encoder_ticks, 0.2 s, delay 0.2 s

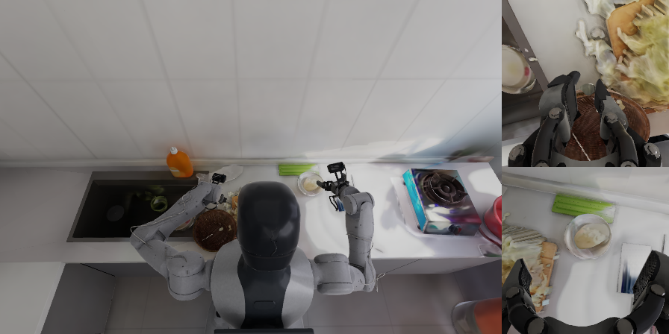R joints -77 -51 112 -124 -38 -3 79, 459 -352 292, 78 20 -59, 24 -97 -2, 121. L joints 36 -43 -34 -108 30 34 -78, 430 192 125, 28 -9 -96, -27 -96 1, 15. Camera -147 36 1379, 53 -1 -85, -1 -100 0
1166,1463,3317,633,1616,2015,2946,121,2460,1557,1664,822,2389,2432,1158,15

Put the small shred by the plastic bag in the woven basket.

1166,1463,3317,633,1616,2015,2946,121,2612,1826,1679,610,2330,2187,1364,9
